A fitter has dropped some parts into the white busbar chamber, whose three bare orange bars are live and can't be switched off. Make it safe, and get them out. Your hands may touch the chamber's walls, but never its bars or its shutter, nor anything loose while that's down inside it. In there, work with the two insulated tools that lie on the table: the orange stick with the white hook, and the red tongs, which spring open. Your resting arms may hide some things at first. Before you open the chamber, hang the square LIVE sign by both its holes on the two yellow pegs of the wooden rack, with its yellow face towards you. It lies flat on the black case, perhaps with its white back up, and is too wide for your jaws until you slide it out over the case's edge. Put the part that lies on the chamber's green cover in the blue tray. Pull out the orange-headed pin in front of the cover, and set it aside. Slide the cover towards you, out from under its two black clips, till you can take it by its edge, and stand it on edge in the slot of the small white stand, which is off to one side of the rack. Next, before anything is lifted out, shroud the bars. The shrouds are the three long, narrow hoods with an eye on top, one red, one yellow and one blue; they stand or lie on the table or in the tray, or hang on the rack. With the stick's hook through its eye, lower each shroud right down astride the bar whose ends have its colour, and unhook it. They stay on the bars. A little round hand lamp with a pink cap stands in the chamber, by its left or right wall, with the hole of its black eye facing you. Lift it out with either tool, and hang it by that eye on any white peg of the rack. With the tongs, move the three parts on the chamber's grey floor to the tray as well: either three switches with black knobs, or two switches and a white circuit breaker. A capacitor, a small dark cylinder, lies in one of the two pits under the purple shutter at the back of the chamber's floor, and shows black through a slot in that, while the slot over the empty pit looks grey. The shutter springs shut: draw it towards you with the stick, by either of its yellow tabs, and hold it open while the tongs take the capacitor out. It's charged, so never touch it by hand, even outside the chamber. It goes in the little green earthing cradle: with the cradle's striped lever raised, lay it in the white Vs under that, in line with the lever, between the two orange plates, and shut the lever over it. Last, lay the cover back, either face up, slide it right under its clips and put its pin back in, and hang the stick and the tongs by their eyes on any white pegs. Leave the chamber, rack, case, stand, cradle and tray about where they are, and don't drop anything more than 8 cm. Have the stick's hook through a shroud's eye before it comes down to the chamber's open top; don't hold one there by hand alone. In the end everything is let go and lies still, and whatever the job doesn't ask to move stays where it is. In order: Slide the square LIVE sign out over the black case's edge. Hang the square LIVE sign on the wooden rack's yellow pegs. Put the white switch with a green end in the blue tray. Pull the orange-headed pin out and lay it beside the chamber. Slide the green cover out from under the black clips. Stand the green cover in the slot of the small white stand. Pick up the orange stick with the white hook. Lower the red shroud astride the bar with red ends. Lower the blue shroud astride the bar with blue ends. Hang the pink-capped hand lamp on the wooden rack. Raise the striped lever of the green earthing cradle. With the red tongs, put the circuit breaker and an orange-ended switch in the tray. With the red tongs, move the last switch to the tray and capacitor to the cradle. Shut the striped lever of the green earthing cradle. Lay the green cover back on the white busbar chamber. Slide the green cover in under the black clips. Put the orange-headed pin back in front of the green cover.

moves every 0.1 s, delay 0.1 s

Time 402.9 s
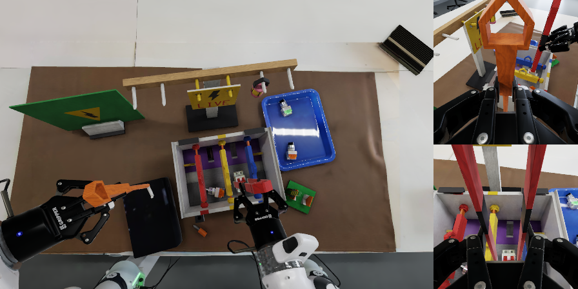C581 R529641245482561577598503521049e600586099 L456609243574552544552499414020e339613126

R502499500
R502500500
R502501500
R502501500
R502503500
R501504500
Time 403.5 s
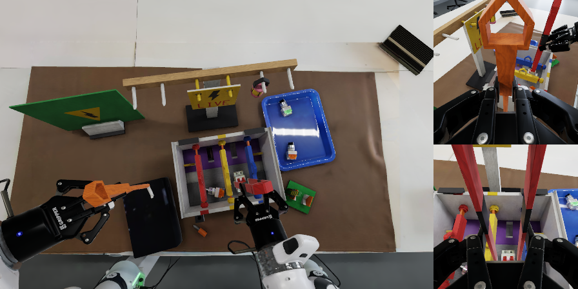C581 R529641245482560578598502521049e600586099 L456609243574552544552499414020e339613126

R501505500
R500505501
R499505501
R498506501
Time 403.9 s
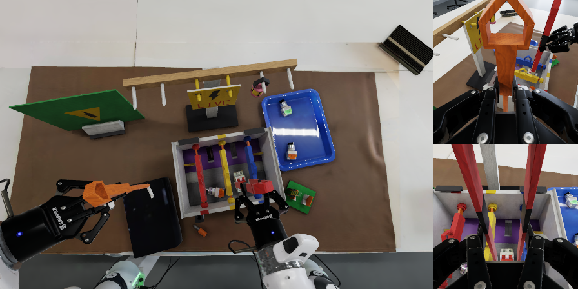C581 R530642245483561577598502520049e600586099 L456609243574552544552499414020e339613126

R498506501
R497506501
R497507502
R497507503
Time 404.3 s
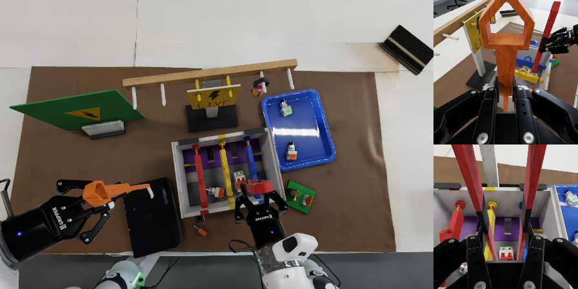C581 R530644244483562577598502520049e600586099 L456609243574552544552499414020e339613126

R497510503
R497513504
R497515504
R497516505
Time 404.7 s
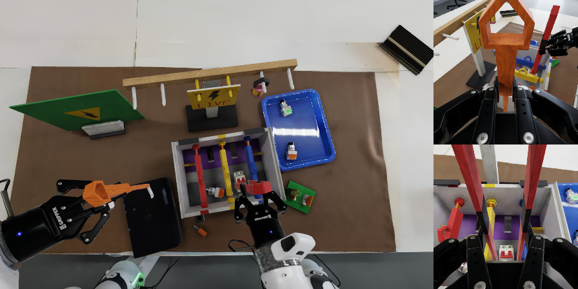C581 R530647244483561577598502520049e598586099 L456609243574552544552499414020e339613126

R496516505
R495516505
R495517505
R494517505
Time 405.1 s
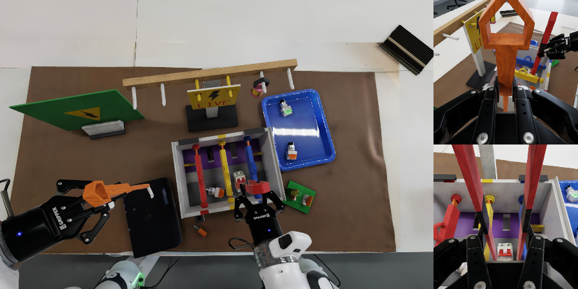C581 R531652244484561578598501519049e596587099 L456609243574552544552499414020e339613126

R494517505
R494516506
R494514506
R493513506
